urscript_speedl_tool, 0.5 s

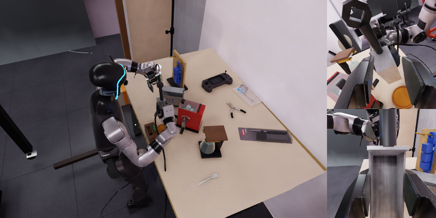R -13 771 676, -32 -13 94, 94 3 33, 36. L -40 719 727, 19 4 -98, -90 40 -15, 36. Camera 965, 0 77 64, 100 0 0

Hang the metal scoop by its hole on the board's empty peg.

speedl(in_tool([0.000, 0.002, -0.001, 0.00, -0.02, -0.02]), a=5) # right
rq_move(254) # right
speedl(in_tool([-0.021, -0.003, 0.019, 0.36, 0.29, -0.70]), a=5) # left
rq_move(142) # left
